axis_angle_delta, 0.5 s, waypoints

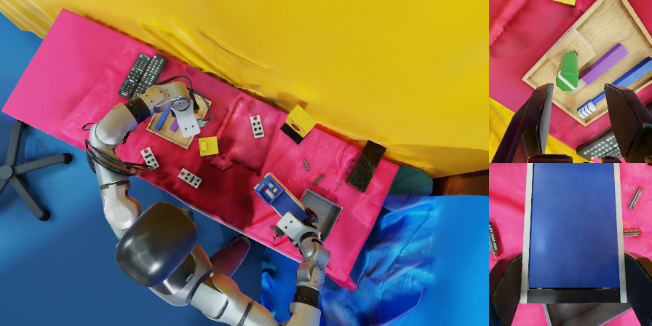R 267 -209 97, 33 41 -85, 94 -9 32, 66. L 305 238 116, -2 0 -100, -84 55 2, 40. Camera 184 -74 1131, 11 8 -99, 62 -78 0

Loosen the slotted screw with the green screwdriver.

right position: -0.5 9.2 -4.9; rotation: 0.36 0.73 0.57 19.5; gripper: 2.6
left position: 0.0 0.0 0.1; rotation: 0.22 -0.62 0.76 0.2; gripper: 4.0
